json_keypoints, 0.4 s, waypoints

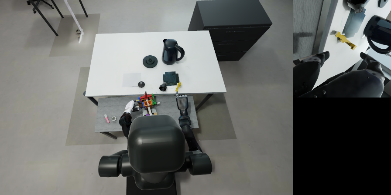R 468 -223 119, 80 -13 -58, 59 35 73, 58, tips -1 91 169, -5 167 181, -10 98 117, -31 99 119, -48 100 120. L 429 91 41, 13 -69 -71, 98 22 -3, 39, tips -7 107 159, -6 170 168, 8 110 110, 33 113 109, 41 114 111. Camera 40 24 1092, 40 1 -92, -2 -100 -2
{"right": {"points": [371.6, -207.7, 189.2, 444.9, -237.0, 90.9, 490.5, -209.9, 147.4], "thumb": [-1.2, 91.1, 169.4], "index": [-4.6, 167.2, 181.4], "middle": [-9.6, 97.7, 117.0], "ring": [-30.6, 98.9, 118.9], "little": [-47.8, 100.4, 120.4]}, "left": {"points": [412.6, 174.1, 126.7, 457.2, 97.6, 40.6, 400.1, 84.8, 42.3], "thumb": [-7.1, 107.3, 158.8], "index": [-6.4, 170.1, 167.6], "middle": [7.8, 109.5, 109.6], "ring": [32.7, 112.7, 109.3], "little": [41.3, 114.3, 110.9]}}

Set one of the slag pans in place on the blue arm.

{"right": {"points": [372.0, -207.0, 189.3, 443.1, -237.7, 88.5, 492.8, -208.5, 149.6], "thumb": [-1.2, 91.4, 169.3], "index": [-4.5, 166.8, 181.4]}, "left": {"points": [409.4, 184.5, 110.3, 437.3, 95.7, 34.0, 417.7, 91.3, 34.5], "thumb": [-7.2, 106.9, 158.9], "index": [-6.4, 170.0, 167.6]}}
